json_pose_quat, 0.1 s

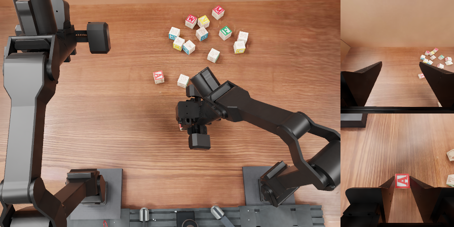R 199 -10 42, -1 51 -86, 100 1 0, 29. L 350 251 314, 76 -1 -65, -2 -100 0, 86. Camera -49 32 894, 31 0 -95, -2 -100 -1
{"right": {"position": [0.199, -0.010, 0.042], "rotation": [0.192, -0.677, -0.685, -0.186], "gripper": 0.029}, "left": {"position": [0.350, 0.251, 0.314], "rotation": [0.005, 0.908, -0.006, 0.419], "gripper": 0.086}}

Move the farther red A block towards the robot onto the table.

{"right": {"position": [0.198, -0.010, 0.035], "rotation": [0.195, -0.677, -0.684, -0.190], "gripper": 0.025}}
